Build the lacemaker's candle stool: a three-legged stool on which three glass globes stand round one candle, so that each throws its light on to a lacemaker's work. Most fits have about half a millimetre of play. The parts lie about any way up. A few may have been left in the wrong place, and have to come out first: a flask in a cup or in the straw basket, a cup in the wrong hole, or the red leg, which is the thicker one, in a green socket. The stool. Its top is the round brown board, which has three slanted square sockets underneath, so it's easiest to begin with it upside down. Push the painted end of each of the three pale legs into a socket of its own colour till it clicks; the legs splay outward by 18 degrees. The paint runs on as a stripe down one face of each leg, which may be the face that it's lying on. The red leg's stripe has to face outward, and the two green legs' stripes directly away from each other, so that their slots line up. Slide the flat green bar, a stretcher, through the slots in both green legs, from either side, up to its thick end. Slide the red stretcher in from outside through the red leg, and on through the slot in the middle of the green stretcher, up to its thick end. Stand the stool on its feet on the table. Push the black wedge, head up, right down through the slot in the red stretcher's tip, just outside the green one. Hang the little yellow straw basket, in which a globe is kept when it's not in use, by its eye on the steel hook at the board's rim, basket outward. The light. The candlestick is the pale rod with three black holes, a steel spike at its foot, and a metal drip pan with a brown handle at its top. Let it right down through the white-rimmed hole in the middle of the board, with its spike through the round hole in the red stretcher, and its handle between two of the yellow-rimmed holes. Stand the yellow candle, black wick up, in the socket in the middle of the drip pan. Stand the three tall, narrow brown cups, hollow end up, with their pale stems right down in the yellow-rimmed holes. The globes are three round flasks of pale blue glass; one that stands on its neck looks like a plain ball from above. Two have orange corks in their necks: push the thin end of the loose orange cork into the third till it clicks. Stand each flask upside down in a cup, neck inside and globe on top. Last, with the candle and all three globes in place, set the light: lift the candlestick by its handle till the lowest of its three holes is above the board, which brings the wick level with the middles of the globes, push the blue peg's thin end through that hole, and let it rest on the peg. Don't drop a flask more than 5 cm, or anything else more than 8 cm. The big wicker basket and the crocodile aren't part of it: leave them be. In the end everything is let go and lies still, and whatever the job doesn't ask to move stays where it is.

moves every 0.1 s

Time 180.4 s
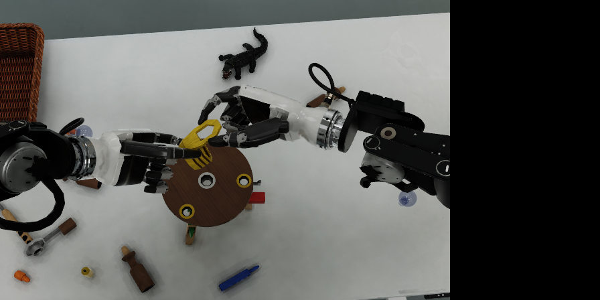C568 R488657320412462471461523589027e592628279 L484666316600497509498586551044e395605264

hold
hold
hold
hold
R500500499500500500514
R501500499500500500505
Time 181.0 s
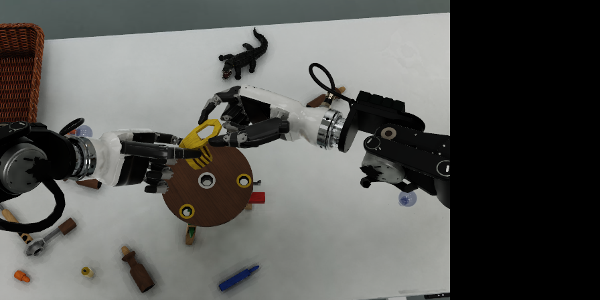C568 R488657320412462471461523589027e593628279 L484666316600497509498586551044e395605264

R501500499500500500524
R501500499500500500523
R502500499500500500512
R502500499
R507499501
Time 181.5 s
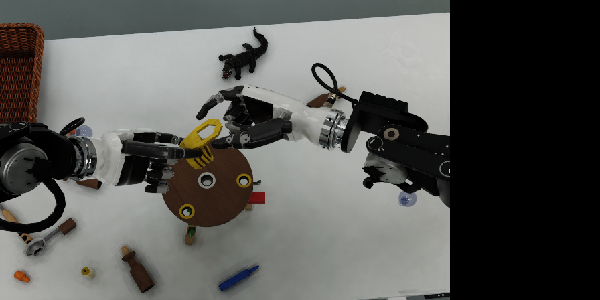C568 R489657320412462471461523589045e594627278 L484665316600497509498586552044e395605264

R513498504
R519496504503500500500 L501497493499504497490
R521494501507499501500 L502493486499507494490
R515494487516498501509 L503488477498510489490
R509495476524497501509 L505484469498514484490
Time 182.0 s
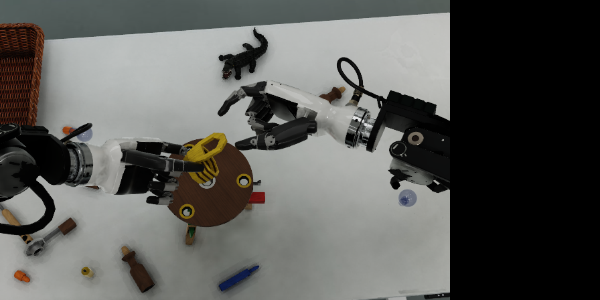C568 R497655318413468462459506591049e599625274 L487660308599484495517585549044e394606263

R504495466526496502511 L504487473498512486490
R502496465527496502508 L502491480498509490490
R500497471521496501506 L501496490499505495490
R500497479514498501500
R500498489507499501500e504505494
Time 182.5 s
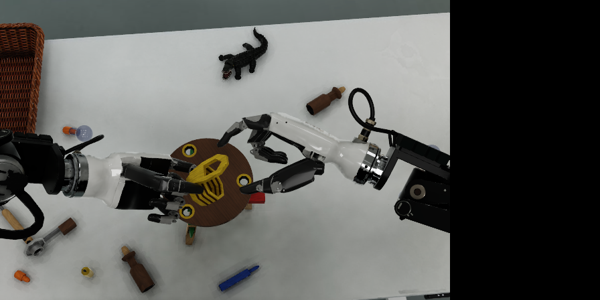C568 R497653304416484448454470584057e603626270 L487657301595472484532583545044e392609261

R500500496e502505496
hold
hold
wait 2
R494502497
R489505494
